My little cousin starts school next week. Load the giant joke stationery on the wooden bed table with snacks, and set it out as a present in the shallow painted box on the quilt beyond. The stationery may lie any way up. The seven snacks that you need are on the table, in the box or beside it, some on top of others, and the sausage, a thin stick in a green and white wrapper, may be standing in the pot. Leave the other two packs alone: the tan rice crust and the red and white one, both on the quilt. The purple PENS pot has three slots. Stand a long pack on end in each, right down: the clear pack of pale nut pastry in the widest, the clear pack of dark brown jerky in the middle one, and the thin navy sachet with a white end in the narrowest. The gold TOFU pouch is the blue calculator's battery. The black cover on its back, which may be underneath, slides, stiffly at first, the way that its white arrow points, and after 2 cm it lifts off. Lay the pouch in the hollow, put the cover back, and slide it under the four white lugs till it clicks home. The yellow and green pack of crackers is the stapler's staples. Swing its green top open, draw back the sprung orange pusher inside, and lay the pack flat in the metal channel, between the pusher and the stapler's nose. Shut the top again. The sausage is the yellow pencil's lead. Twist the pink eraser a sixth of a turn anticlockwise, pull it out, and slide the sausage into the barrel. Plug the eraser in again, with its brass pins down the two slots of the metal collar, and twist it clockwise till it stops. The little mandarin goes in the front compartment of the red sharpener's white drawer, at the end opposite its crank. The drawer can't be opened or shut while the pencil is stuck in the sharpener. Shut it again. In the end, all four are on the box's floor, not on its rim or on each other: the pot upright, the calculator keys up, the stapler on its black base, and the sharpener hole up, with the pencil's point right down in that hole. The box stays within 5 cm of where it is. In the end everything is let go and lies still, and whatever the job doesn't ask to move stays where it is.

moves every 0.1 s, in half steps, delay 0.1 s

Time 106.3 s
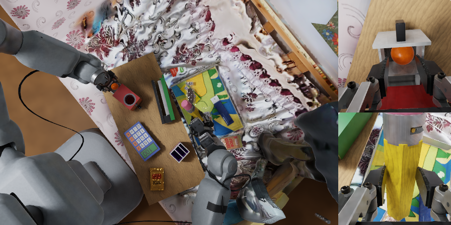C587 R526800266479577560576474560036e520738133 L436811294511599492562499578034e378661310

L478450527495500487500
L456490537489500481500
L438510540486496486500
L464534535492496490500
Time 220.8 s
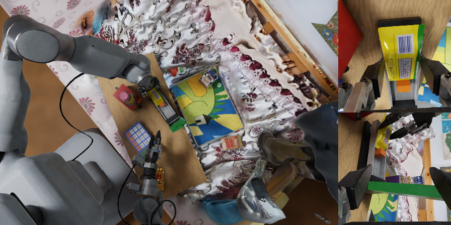C587 R485786245512535593537412529073e515717103 L483809285516597481582498557043e412668305

L518498480
L515498484
L515500484497500499490
L516498481
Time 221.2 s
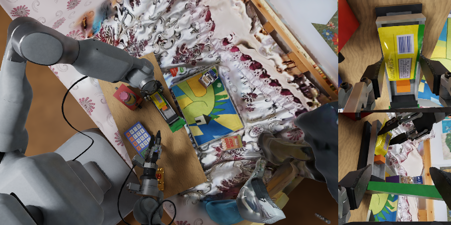C587 R485786245512535593537412529073e515717103 L485809282516597481582498557043e414668305

L512498487
L508500493491500493490
L506504498483500487490
L501508504480498486490
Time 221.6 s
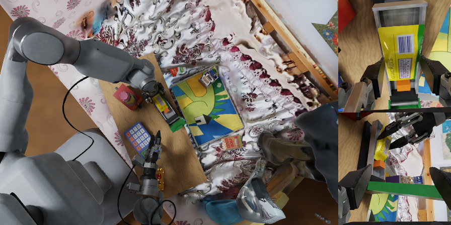C587 R485786245512535593537412529073e515717103 L487810279519595476582498557043e414670306

L501510502483498487490
L501510502483500487490
L501508502480500486490
L499506503488498492490
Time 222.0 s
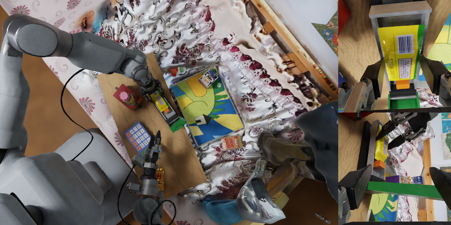C587 R485786245512535593537412529073e515717103 L487811279529588463582497557043e407675310

L499506503
L499506503
L499506503
L499506503
L499506503
L499506503
L499506503
L499506503
L499506503
L499506503
L499506503
L499506503
L499506503501500502514
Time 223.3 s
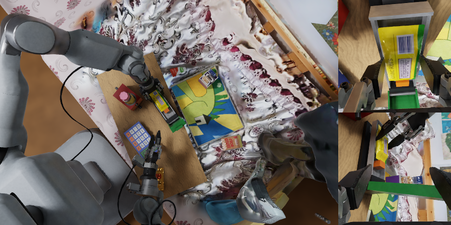C587 R485786245512535593537412529073e515717103 L487811279531586460582497558043e404678312

L499504503501500502508
L499488503501500502506
L500474504501500502506
L518474515500500500506
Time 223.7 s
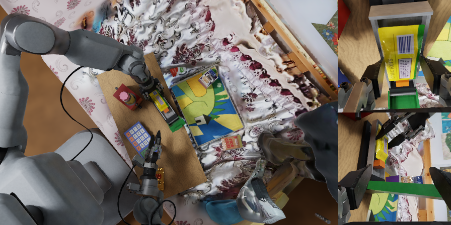C587 R485786245512535593537412529073e515717103 L487810280530587461582498557045e405677311

L537484525
L533504520
L519520512
L505518502
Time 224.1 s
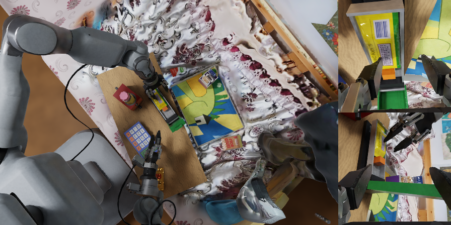C587 R485786245512535593537412529073e515717103 L491809283530587461582498557049e406677311

L504506500
L501482502
L501458502
L503434501
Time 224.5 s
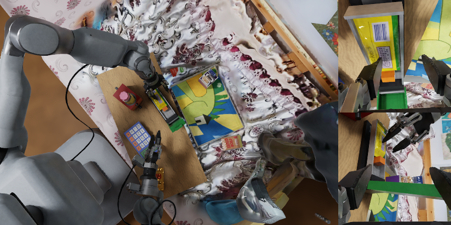C587 R485786245512535593537412529073e515717103 L491808283530587461582498557050e406677311

L504428500
L506454498
L506482498
hold
